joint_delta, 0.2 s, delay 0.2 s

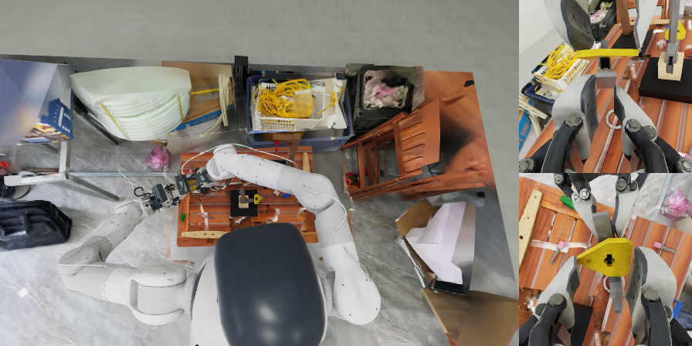R joints -4 -102 -20 -58 -12 -38 29, 359 268 228, -16 62 -77, 92 37 11, 43. L joints 75 -22 -25 -75 68 -20 67, 355 299 198, 47 -88 -3, -86 -45 -22, 13. Camera 73 3 1325, 30 1 -95, 4 -100 0

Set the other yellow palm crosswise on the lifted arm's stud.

R490489496516492501494486 L499497501503502498505487
